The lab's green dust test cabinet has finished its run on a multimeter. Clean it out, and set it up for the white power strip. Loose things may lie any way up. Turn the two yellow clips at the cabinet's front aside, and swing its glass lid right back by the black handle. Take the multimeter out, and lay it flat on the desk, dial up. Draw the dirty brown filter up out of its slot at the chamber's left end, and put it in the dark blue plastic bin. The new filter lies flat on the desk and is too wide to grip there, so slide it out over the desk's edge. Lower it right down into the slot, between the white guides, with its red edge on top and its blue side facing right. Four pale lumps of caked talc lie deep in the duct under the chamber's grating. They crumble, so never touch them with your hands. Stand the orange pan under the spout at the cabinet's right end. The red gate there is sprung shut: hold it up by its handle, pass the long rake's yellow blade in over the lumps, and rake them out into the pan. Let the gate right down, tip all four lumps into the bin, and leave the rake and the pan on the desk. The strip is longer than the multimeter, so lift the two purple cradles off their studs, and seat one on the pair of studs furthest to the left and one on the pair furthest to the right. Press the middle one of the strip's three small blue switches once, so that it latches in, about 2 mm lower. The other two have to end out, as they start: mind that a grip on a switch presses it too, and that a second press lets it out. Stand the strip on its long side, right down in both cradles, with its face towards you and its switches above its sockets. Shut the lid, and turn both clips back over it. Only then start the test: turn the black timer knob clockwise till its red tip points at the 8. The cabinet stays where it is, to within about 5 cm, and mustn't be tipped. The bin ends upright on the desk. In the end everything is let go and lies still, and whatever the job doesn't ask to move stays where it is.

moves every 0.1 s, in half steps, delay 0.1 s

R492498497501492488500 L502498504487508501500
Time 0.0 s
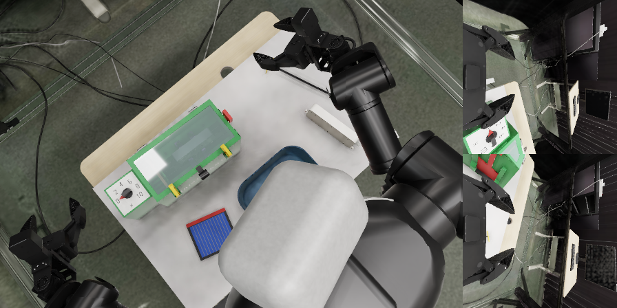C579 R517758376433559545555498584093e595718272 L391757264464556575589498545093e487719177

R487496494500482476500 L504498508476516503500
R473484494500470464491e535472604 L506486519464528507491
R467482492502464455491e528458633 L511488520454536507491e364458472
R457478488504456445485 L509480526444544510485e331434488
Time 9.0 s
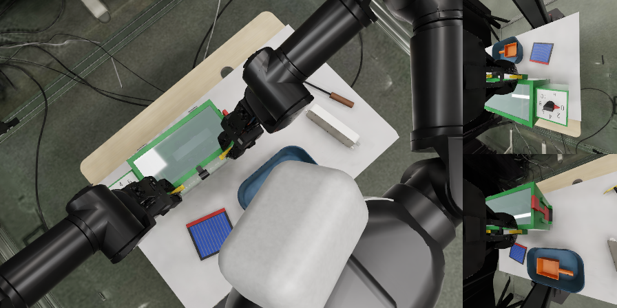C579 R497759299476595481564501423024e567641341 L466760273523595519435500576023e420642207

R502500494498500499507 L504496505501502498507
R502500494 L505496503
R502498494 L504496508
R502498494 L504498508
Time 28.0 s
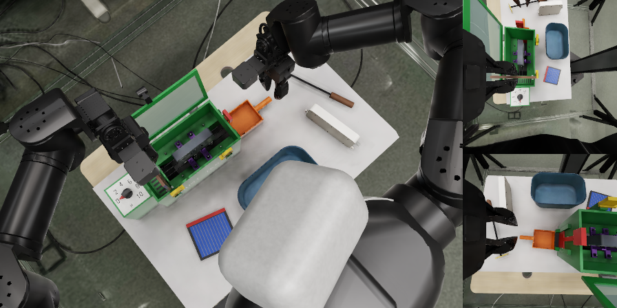C579 R530774344502598481429515569029e596663336 L454736285518596480423501437007e427656221

R565384462496472519500e630442451 L590434496521498480494
R560388466498474521500e621448440 L613442488523500474494
R560394469499476519500 L614442489524500473494
R550418473498480513500 L618458486525500471494
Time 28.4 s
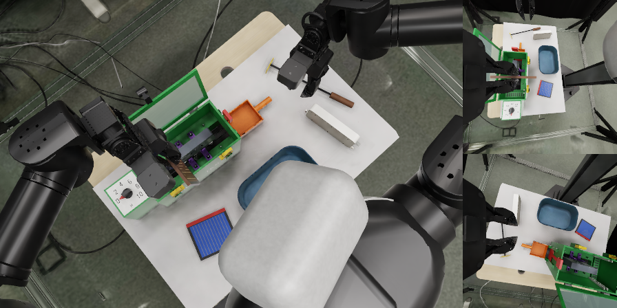C579 R545748335491597477414504551029e623650326 L476722284535594495426524437007e422654211

R536438483500486510500 L622476484526498469494
R516468491501494506500 L615520484525498471494e498558453
R505492496 L606552483524500473494e507576461
R501500496 L595582482518500474494
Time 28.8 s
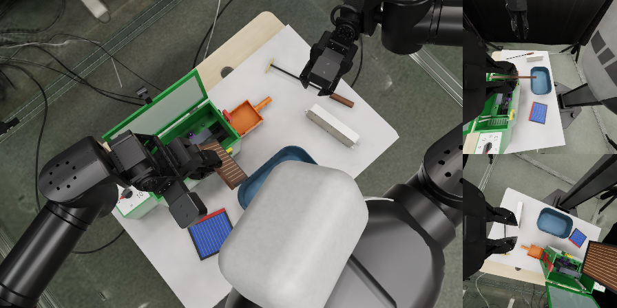C579 R549740334488597477411500546029e632645319 L500725282553584513434551444007e422662203

L581598485516498477494
L572608484514498480494
L573608482514498480494
L573608485515498479494e538584483
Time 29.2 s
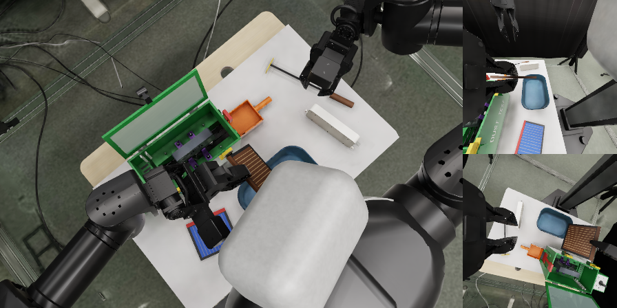C579 R549740334488597477411500546029e632645319 L515744281565572525444567452007e426677198

L573610485513498477494e546584486
L571604485512498479494
L567598488512500482494
L551578489507500486494
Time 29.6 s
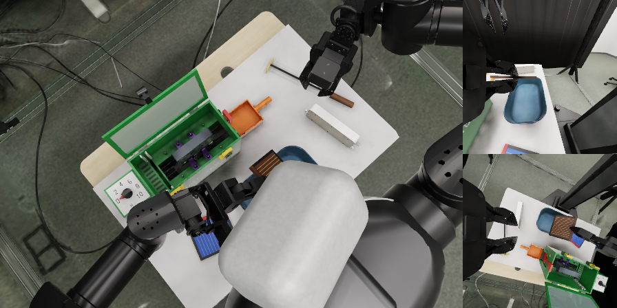C579 R549740334488597477411500546029e632645319 L528763280573560532454579460007e433690197

L537560492504498491494
L518530498
L507512497
hold
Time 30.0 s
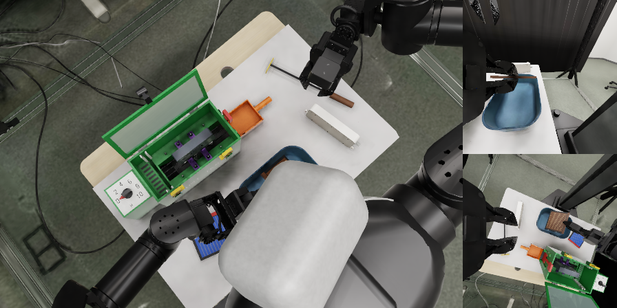C579 R549740334488597477411500546029e632645319 L535772278577554534458583462007e439696198

L498500503
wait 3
L497522501498504499494
L497546501497506498494
L496562499
L498564496
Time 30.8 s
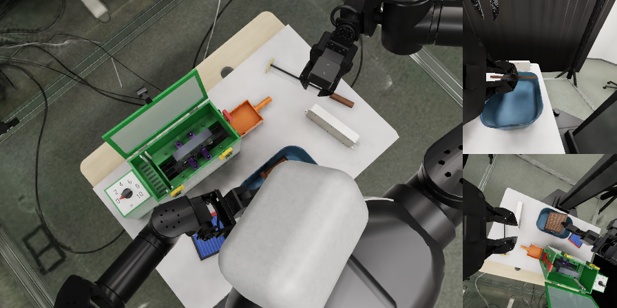C579 R549740334488597477411500546029e632645319 L534779279578553533459583463007e442698201

L502558494
L502552494
L502530497
L501512496
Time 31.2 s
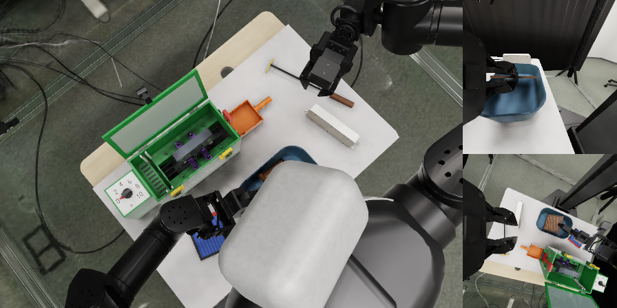C579 R549740334488597477411500546029e632645319 L534788279578554532459583462007e445701205

L502502497
L502500497
L502500497
L501500496
L501500496
L502500497
L502500497
L501500496
L501500496
L502500497
L502500497
L501500496500502500539
L501500496500502500539
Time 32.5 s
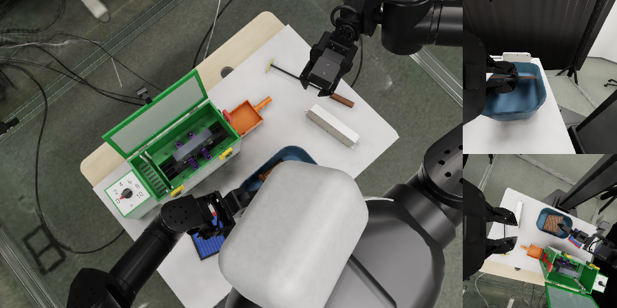C579 R549740333488597477411500546029e632645319 L534789278578554532458583462011e446701205

L502502497500500500532
L501502498500500500514
hold
hold
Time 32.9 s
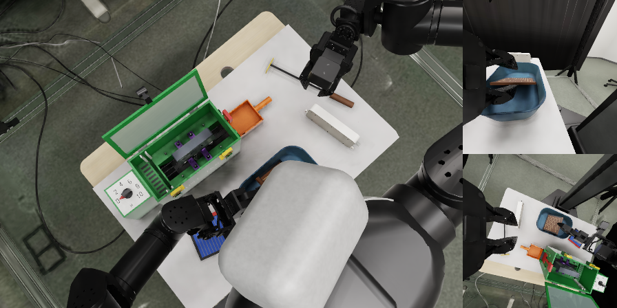C579 R549740333488597477411500546029e632645319 L534789278578554532459583462043e445701205

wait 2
L479480488
L458458481
L454426486
L464402492502502501500
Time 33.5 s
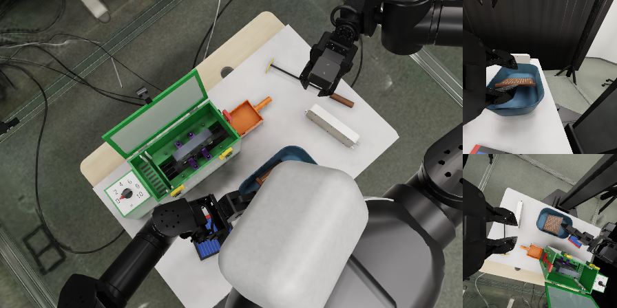C579 R549740333488597477411500546029e632645319 L529784275578554531458582462043e441697201

L478378493510516510505
L481372492518526517505
L484380491525538524512
L477402484529548532510
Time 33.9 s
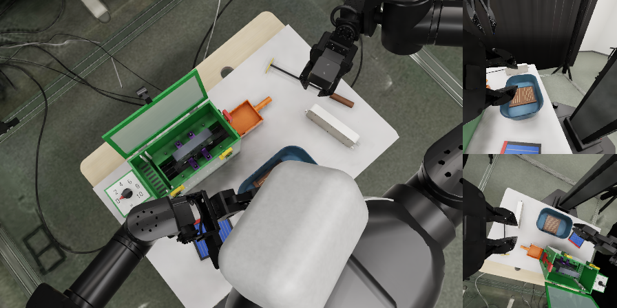C579 R549740333488597477411500546029e632645319 L525762272577559524446580474048e431687198

L472444481534556535515e480454532
L469480479536558536511e490468536
L473492476533556537515
L475490476533558537511
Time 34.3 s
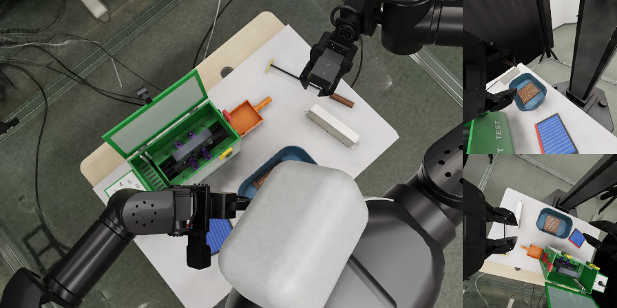C579 R549740333488597477411500546029e632645319 L519753267566574510425564518063e427677204

L475492473533558537514
L474496470533558537510
L477506470531558536506
L480516469530558535500
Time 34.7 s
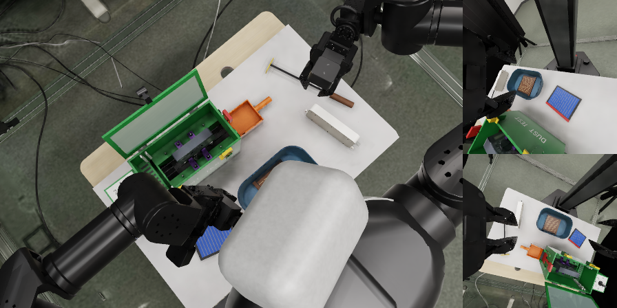C579 R549740333488597477411500546029e632645319 L512753262546588507428533561078e427671211

L488564475521544526500
L495608479515530517500
L501630474507522512500e526558498
L503632475503518509500
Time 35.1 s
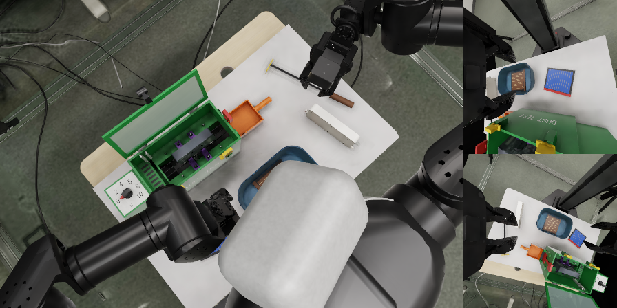C579 R549740333488597477411500546029e632645319 L509769260531594511445509583079e429674215

L504628481504514508500
L499624480504514508500
L498596482502512508500
L499572484501508506500
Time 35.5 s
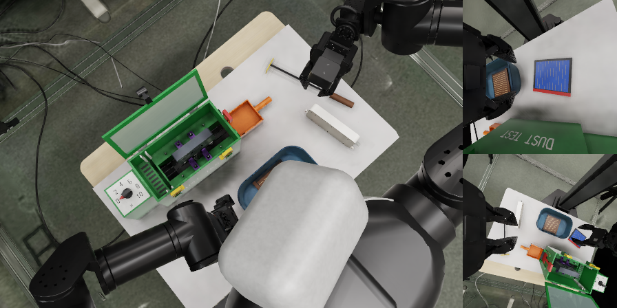C579 R549740333488597477411500546029e632645319 L508793258527596512455501589079e435683216

L502536494
L498514492
hold
hold
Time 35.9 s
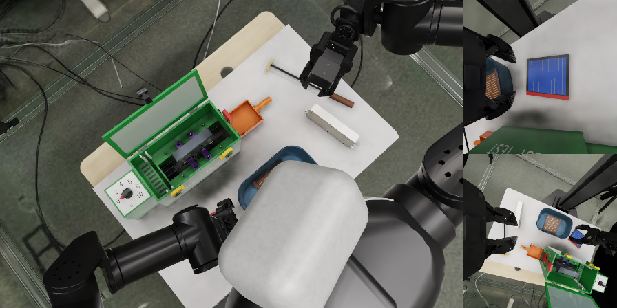C579 R549740333488597477411500546029e632645319 L508800257525596512457500590079e437686217

L497520498
L492542494
L489542488
L492530490
L485514494499494502500
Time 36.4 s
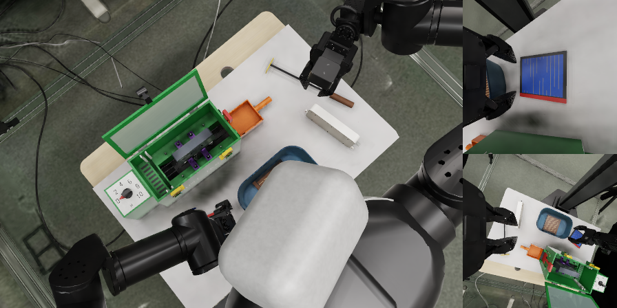C579 R549740333488597477411500546029e632645319 L507806256525596512457500590079e438688216

L472504491499490502500
L455500491500474500500
L444500493500462500500
L439500490500454500500
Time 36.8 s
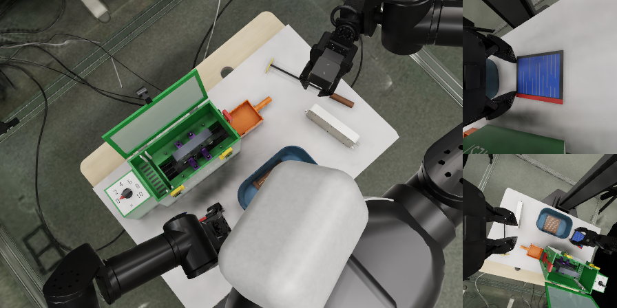C579 R549740333488597477411500546029e632645319 L501807254523596515446500584079e436688211

L434500486500450500500
L435500478500448500500
L435500475500448500500
L441500467500448500500
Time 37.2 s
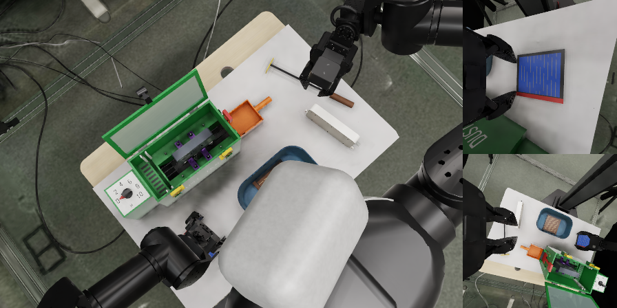C579 R549740333488597477411500546029e632645319 L488807251517596523420500560079e433689196

L441500462499448502500
L447500454498450499500
L449500451500450500500
L455500445500450500500
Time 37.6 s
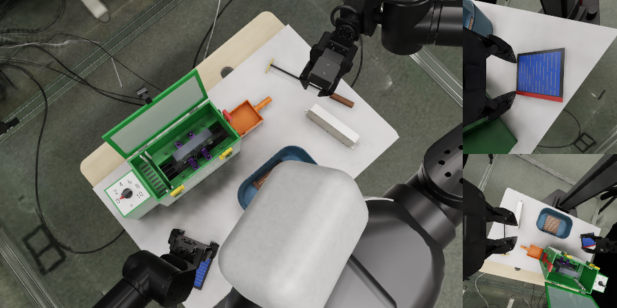C579 R549740333488597477411500546029e632645319 L477807244507596527404500527079e432687181

L463500441498450499500
L472500449498460499500
L481500458500470500500
L491500474499484502500
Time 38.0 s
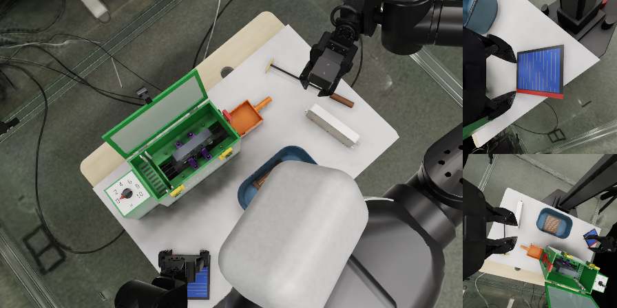C579 R549740333488597477411500546029e632645319 L469808233498596528400500493079e433685169

L499500487
hold
hold
hold
